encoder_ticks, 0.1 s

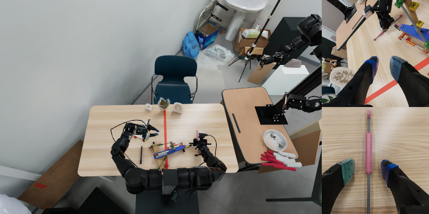R joints 19 41 -53 57 66 -10 -4, 341 -283 17, 68 -4 -73, -7 -100 -1, 34. L joints -57 -34 74 47 27 -26 -75, 332 43 212, -8 -95 -30, -69 27 -67, 17. Camera -97 46 1329, 49 -3 -87, -4 -100 1
2262,2519,1449,2695,2799,1934,2002,34,1401,1666,2885,2579,2353,1754,1196,17

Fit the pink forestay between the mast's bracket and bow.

2272,2504,1446,2663,2793,1945,2008,34,1401,1665,2885,2581,2353,1754,1187,16
